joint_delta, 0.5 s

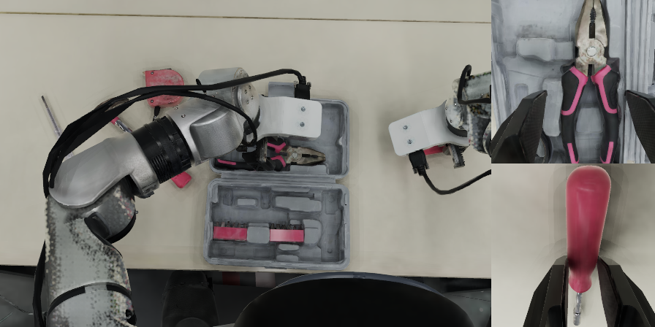R joints -90 -43 130 38 31 3 48, 330 -229 19, 5 -17 -98, 96 26 0, 19. L joints -67 30 -63 14 -12 45 -57, 298 27 46, 3 -34 -94, -100 0 -3, 59. Camera 76 46 728, 27 2 -96, 7 -100 0

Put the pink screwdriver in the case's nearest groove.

R415449510403501528534481 L483433500520500550514449
